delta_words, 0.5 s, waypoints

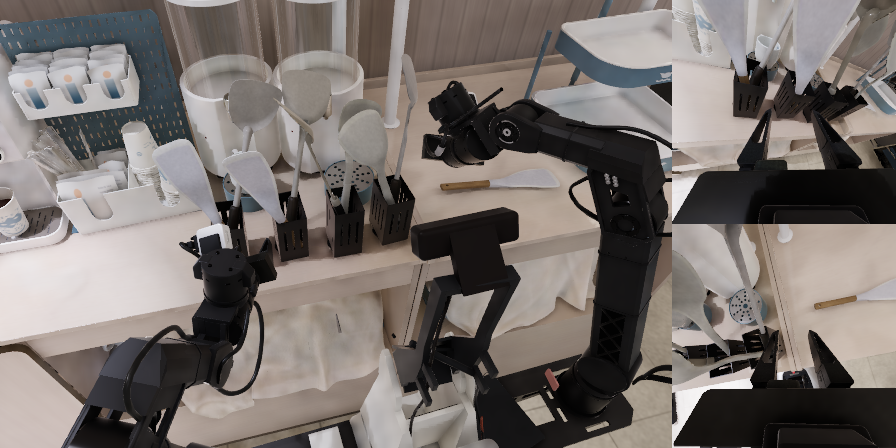R 198 562 684, -12 70 70, 99 16 1, 39. L -144 601 487, 4 27 96, 94 -34 6, 50. Camera 769, 0 74 67, 100 0 0

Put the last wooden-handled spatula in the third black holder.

R right 87 down 33 away 64 tipnear 13 cw 28 tipleft 16 open 5 L right 0 tipaway 0 open 1
